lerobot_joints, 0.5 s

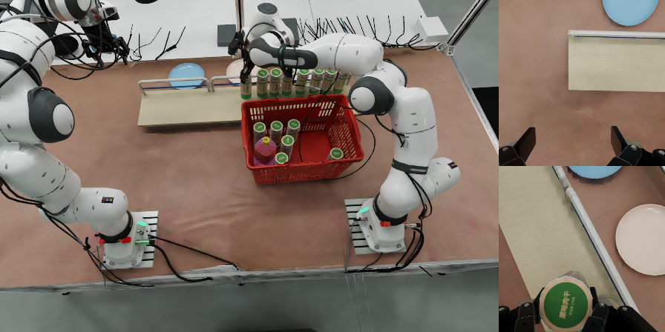R joints 21 44 25 -68 -12 123 -19, 616 -7 221, 8 24 -97, 88 -47 -5, 54. L joints -2 3 0 -96 0 93 -4, 549 496 398, -9 0 -100, 1 -100 0, 89. Camera -293 11 1165, 44 -1 -90, -6 -100 -2
{"right_j1.pos": 21.4, "right_j2.pos": 44.1, "right_j3.pos": 24.9, "right_j4.pos": -68.4, "right_j5.pos": -11.5, "right_j6.pos": 122.6, "right_j7.pos": -19.0, "right_grip.pos": 60, "left_j1.pos": -1.9, "left_j2.pos": 3.3, "left_j3.pos": 0.1, "left_j4.pos": -96.2, "left_j5.pos": -0.3, "left_j6.pos": 92.6, "left_j7.pos": -4.2, "left_grip.pos": 100}

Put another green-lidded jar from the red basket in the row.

{"right_j1.pos": 21.7, "right_j2.pos": 46.5, "right_j3.pos": 22.5, "right_j4.pos": -68.0, "right_j5.pos": -13.7, "right_j6.pos": 126.6, "right_j7.pos": -17.5, "right_grip.pos": 15, "left_j1.pos": -1.9, "left_j2.pos": 3.3, "left_j3.pos": 0.1, "left_j4.pos": -96.2, "left_j5.pos": -0.3, "left_j6.pos": 92.6, "left_j7.pos": -4.2, "left_grip.pos": 100}
